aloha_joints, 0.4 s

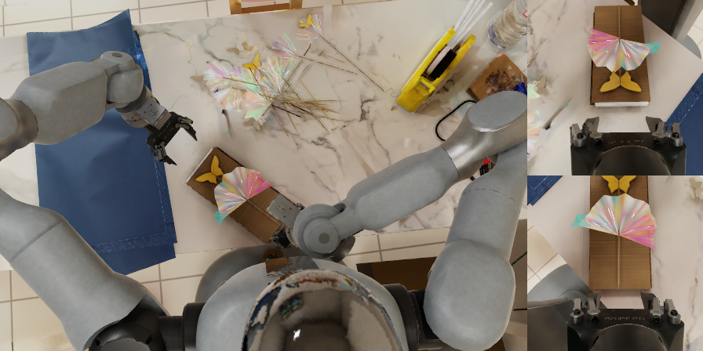R joints 0 61 -87 133 120 -22 73, 185 -15 68, 15 17 -97, 74 -68 0, 62. L joints 142 52 -58 -89 -33 -22 44, 376 197 70, -29 -31 -91, -74 68 0, 73. Camera 89 39 1271, 17 -2 -98, -9 -100 0
[2.474, 0.907, -1.009, -1.554, -0.576, -0.376, 0.775, 0.72, 0.003, 1.066, -1.513, 2.322, 2.098, -0.392, 1.273, 0.60]

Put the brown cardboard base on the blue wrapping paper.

[2.474, 0.907, -1.009, -1.554, -0.576, -0.376, 0.775, 0.72, 0.071, 1.095, -1.569, 2.332, 2.174, -0.357, 1.261, 0.69]
